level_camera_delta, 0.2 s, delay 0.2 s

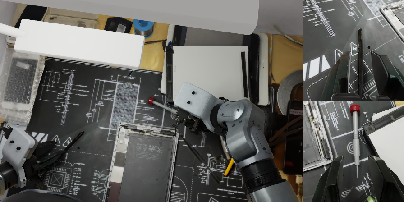R 76 772 190, -50 83 25, 46 1 89, 30. L -198 783 117, 64 57 51, 73 -25 -64, 25. Camera 819, 0 96 27, 100 0 0

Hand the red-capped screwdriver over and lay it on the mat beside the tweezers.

R500500500500500500501 L503485508501501499501
